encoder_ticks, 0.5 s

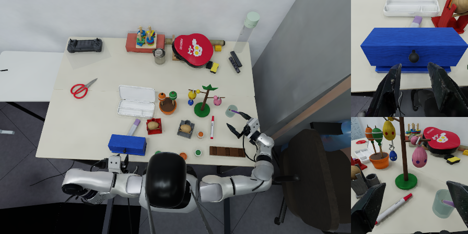R joints -35 -86 65 27 99 -31 61, 324 -279 151, 69 71 -17, 72 -70 -1, 82. L joints -2 117 -108 -42 -26 -69 56, 127 240 97, 85 -5 -52, -5 -100 0, 35. Camera -5 -18 1004, 35 2 -94, 6 -100 0
1648,1069,2785,2358,3169,1696,2747,82,2024,3384,818,1569,1748,1266,2681,35

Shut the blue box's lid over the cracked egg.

1648,1069,2785,2358,3169,1696,2747,83,1998,3361,877,1548,1623,1335,2611,35
